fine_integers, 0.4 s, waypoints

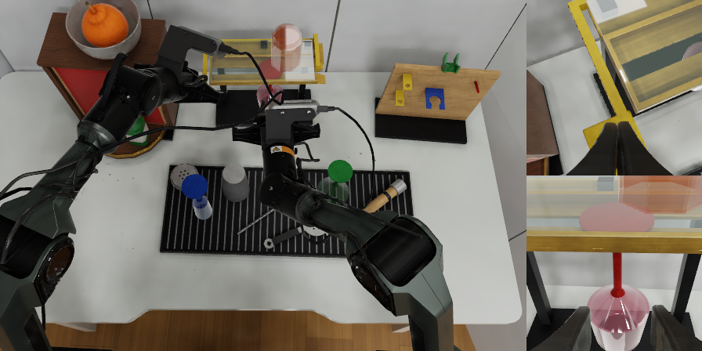R 493 -57 178, 94 6 -33, 5 -100 -1, 33. L 509 92 248, 59 -25 -77, -39 -92 0, 0. Camera -2 -38 1001, 39 0 -92, 0 -100 0
49299,-5717,17849,-25235,-569,-17999,3297,50859,9199,24837,27782,-5619,10088,0

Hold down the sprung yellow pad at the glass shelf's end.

49358,-5569,18205,-25076,-570,-18208,3287,50757,9275,24928,27766,-5610,10080,0
